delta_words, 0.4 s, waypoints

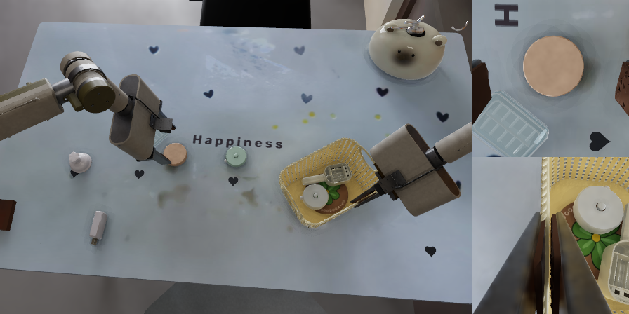R 214 763 220, -61 76 -23, -46 -11 88, 2. L -201 780 368, 27 96 -1, -5 1 -100, 79. Camera 849, -5 92 39, 100 5 0

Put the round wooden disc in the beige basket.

R right 0 close 2 L right 1 down 47 near 2 tipright 1 close 1
